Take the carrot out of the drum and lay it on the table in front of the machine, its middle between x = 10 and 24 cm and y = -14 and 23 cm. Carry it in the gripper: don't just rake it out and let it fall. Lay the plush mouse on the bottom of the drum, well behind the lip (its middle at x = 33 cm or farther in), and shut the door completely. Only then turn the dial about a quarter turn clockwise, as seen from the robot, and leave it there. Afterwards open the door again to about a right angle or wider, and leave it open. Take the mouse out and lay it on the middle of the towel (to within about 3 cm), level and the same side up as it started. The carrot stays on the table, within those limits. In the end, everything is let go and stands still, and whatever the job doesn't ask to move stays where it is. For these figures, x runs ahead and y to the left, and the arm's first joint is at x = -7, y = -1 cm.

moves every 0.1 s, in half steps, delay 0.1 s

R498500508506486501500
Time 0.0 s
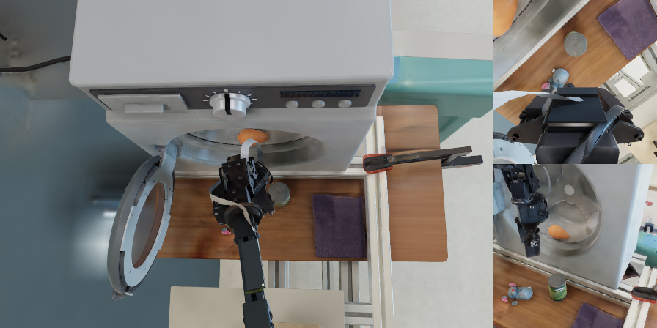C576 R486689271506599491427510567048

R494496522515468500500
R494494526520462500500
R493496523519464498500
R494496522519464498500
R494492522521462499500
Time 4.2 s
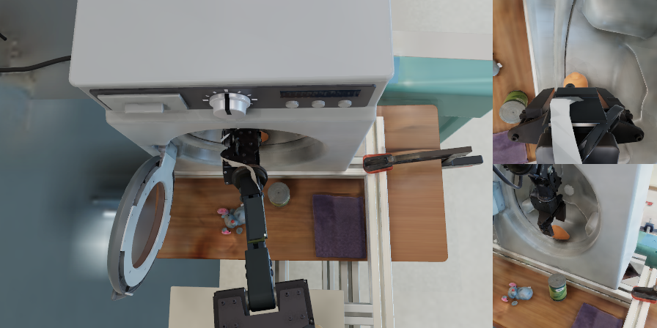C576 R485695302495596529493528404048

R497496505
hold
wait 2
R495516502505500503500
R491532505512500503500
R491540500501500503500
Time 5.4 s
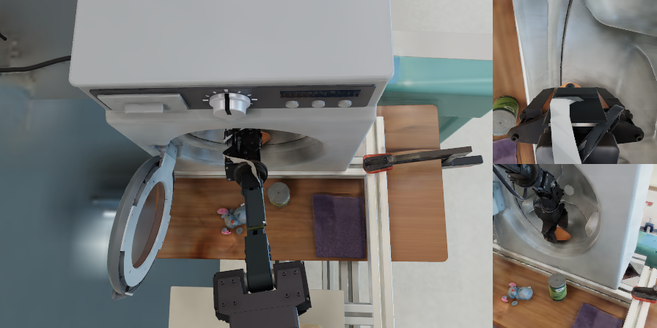C576 R485702305496595531494530405041

R494502499499502502477
R495502497496502503481
R495500497499502502482
R495500497499502502482
R497482496505500503490
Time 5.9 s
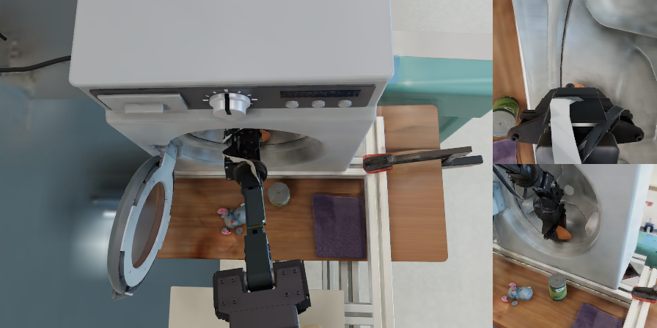C576 R485702305495595530494530405031

R497464492512502503490
R500446471517500501490
R499436451522500501490
R499454451515500500490
R498472462509498500490
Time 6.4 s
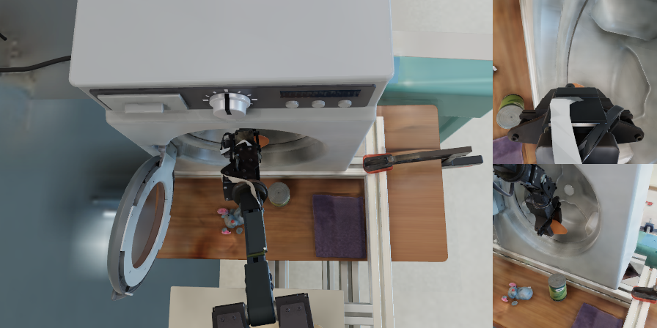C576 R484694299494592539493539408031

R502486472
R502488477
R500490480504500500490
R501490483
R500490485
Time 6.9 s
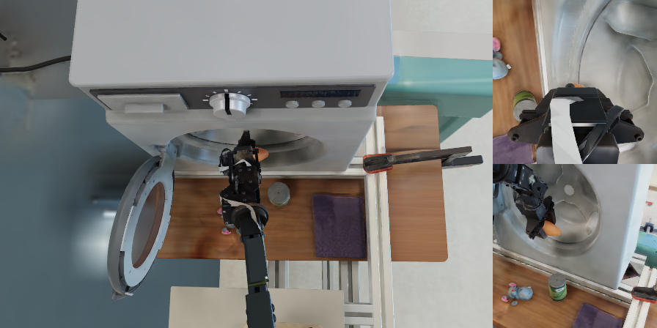C576 R484692293494591542493541409031

R500490485
R501490483505500498490
R501494489
R500494496
R501496498
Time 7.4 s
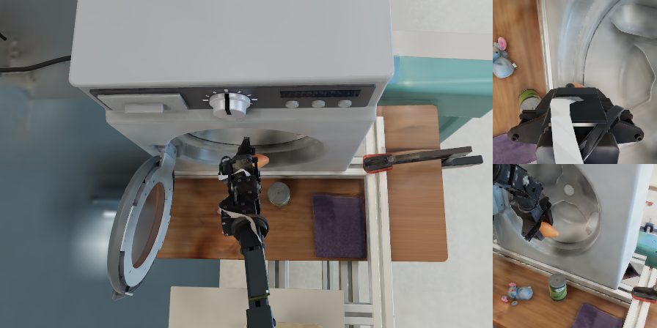C576 R484690290494590543492543410031

R501496498
R501496498
hold
hold
hold
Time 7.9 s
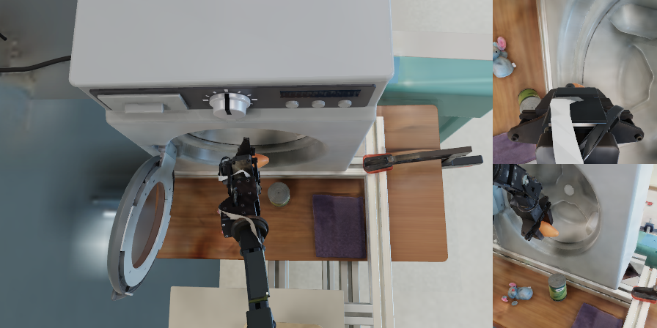C576 R484690290494590544493544410031

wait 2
R513508473490510502490
R525516446482518505490
R526512453483516503490
R526518453483520503490
R535526448480526504490
